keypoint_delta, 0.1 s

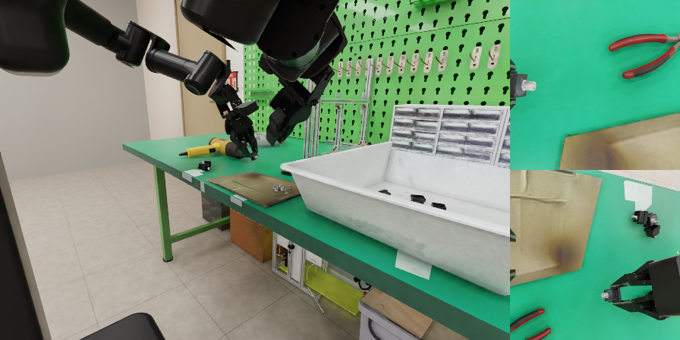R 56 110 712, -29 77 56, 77 -16 62, 23. L -13 195 934, 43 90 8, -73 40 -56, 24. Camera 255, 0 27 96, 100 0 0

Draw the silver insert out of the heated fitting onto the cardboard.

R458535528489480520482480514 L479501479537472442502495417
